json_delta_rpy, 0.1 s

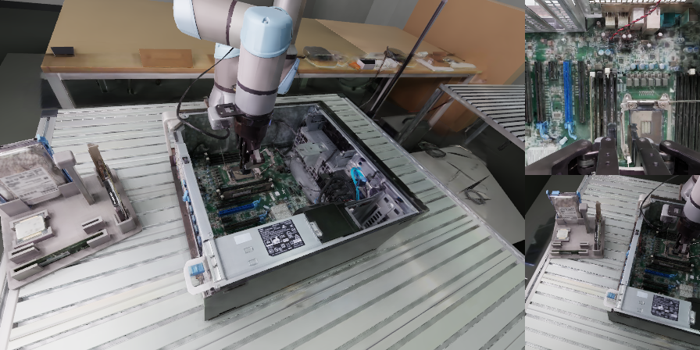R 373 -82 93, 0 1 -100, -100 1 0, 16. Camera 727 -264 500, -57 38 -73, 39 91 18

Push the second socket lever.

{"arm": {"position": {"x": -1.1, "y": -0.1, "z": -3.1}}}
